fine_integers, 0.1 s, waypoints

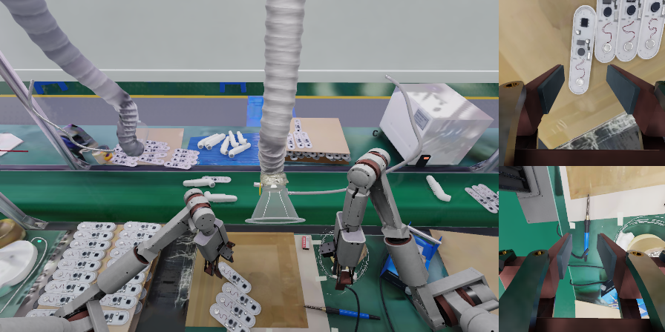R 345 -221 185, -20 -7 -98, 97 -12 -19, 32. L 425 84 57, -10 -16 -98, -85 53 0, 51. Base. Camera 112 1 812, 72 1 -70, 1 -100 0
34486,-22142,18545,-22654,-20285,3022,3180,42544,8441,5731,14429,-25960,1341,5149,0,0,0

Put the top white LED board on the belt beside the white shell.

34386,-22026,18530,-22715,-20214,2980,3324,42544,8441,5731,14429,-25960,1341,5207,-12,-25,-5
